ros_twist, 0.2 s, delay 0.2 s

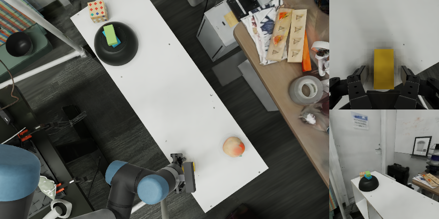R 579 -322 28, 34 -15 -93, -41 -91 0, 56. Camera 607 -137 1026, 2 4 -100, 86 -50 0

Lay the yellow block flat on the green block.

twist: {linear: {x: 0.001, y: -0.001, z: 0.013}, angular: {x: 0.00, y: 0.00, z: 0.00}}
gripper: {position: 0.015}
